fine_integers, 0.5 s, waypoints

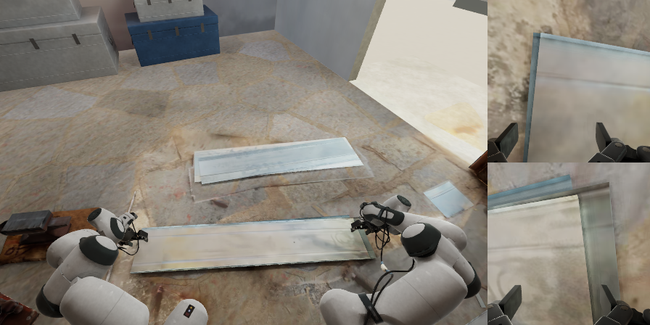R 508 -623 60, 5 23 -97, -13 -96 -23, 89. L 514 609 61, 4 -24 -97, 13 -96 24, 89. Camera -51 62 1292, 68 -4 -73, -6 -100 0
50806,-62324,6015,-29015,1996,-444,8920,51373,60859,6119,28928,1921,378,8920

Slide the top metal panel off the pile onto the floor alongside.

51332,-62660,5849,-29143,66,-16,8920,52206,61451,5926,29106,-76,16,8920
